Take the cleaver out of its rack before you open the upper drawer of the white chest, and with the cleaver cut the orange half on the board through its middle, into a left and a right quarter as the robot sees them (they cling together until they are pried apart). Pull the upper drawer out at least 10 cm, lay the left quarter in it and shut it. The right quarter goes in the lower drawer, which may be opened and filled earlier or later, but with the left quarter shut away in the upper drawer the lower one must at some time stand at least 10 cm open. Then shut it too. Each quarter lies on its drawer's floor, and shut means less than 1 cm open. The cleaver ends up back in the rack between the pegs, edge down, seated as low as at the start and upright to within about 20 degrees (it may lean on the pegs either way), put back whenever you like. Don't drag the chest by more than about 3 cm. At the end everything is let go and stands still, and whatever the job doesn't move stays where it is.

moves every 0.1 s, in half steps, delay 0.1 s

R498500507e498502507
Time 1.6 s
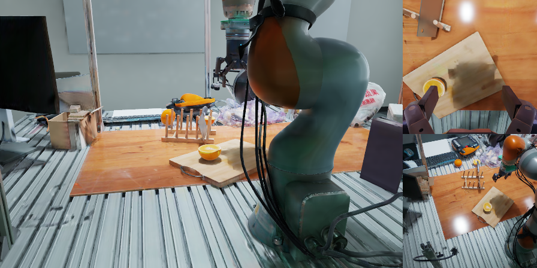C516 R532542533501600500402501479087e550420442

R494502528501502497500e493510526
R485508557500506496500e486522553
R476516582500508494500e477536579
R468526602502510493500e467550598
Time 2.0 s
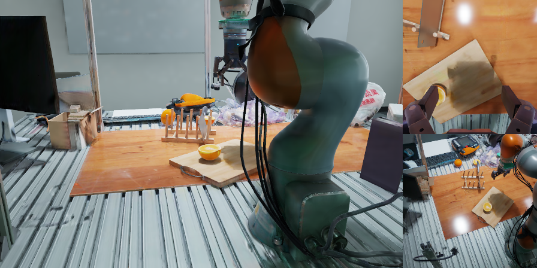C516 R530542544504600501401504484087e547424450

R457538613501510491500e457566611
R452550617502512489500e446582617
R443564620503512486500e437598616
R438574612503512486500e428610609
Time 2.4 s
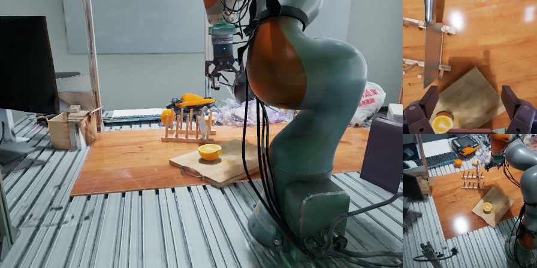C516 R523547564510599503401510493087e540435467

R433582600505512485500e426618597
R435584587507510485500e424620582
R433582571506508487500e429618566
R439578553506508487500e434612551
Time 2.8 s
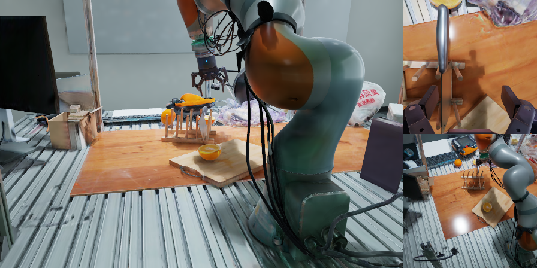C516 R511559584520598507402520504087e527456484

R448570539506508489500e445596536
R460554524505504492500e457574523
R477534513502502495500e475546512
R490516506e488524507
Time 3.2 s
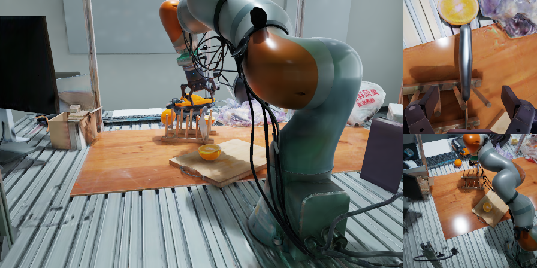C516 R502569592527596510404526510087e517472491

R497506503
hold
hold
hold
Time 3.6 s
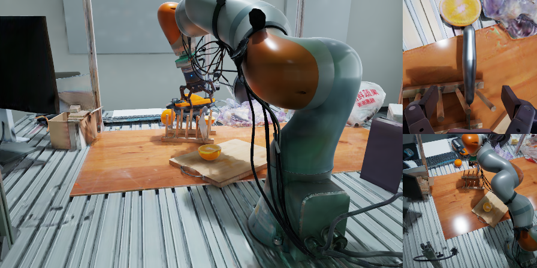C516 R502571593528596510404527510087e516475492

R502512499500500500460
R505524502500500500460
R509530501500500500460
R511532502500500500466
